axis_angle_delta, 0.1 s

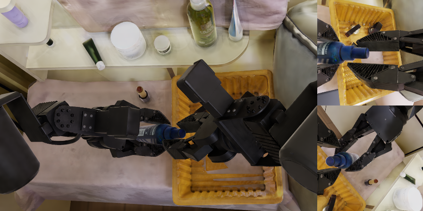R 310 -81 150, 12 67 -74, 82 -49 -31, 41. L 318 -41 104, 9 -58 -81, -99 4 -13, 41. Camera 144 -202 866, 29 21 -93, 6 -98 -20

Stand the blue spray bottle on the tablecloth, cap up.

right position: 0.0 0.4 -0.4; rotation: 0.38 0.90 -0.23 0.1; gripper: 3.8
left position: 0.0 0.0 0.0; gripper: 2.7
